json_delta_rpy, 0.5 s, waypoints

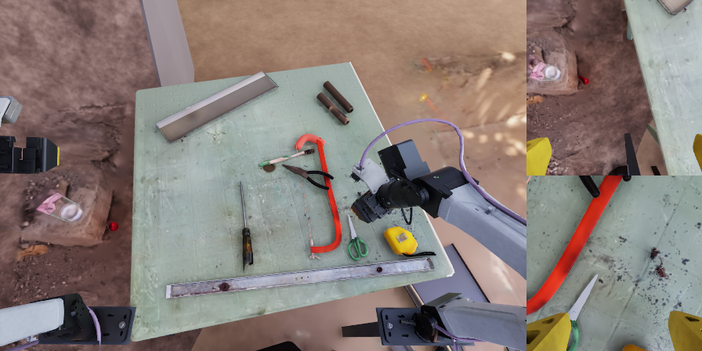R 281 -283 109, 33 16 -93, 62 -78 9, 63. L 278 441 313, 48 1 -88, -1 -100 -1, 94. Camera -26 -18 782, 49 0 -87, 0 -100 0

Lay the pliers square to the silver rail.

{"right": {"position": {"x": 56.1, "y": 70.5, "z": 2.6}, "rotation": {"roll": -6.0, "pitch": 6.4, "yaw": 11.4}, "grip": 0.57}, "left": {"position": {"x": 0.1, "y": 0.0, "z": 0.2}, "rotation": {"roll": 0.0, "pitch": -0.1, "yaw": 0.0}}}
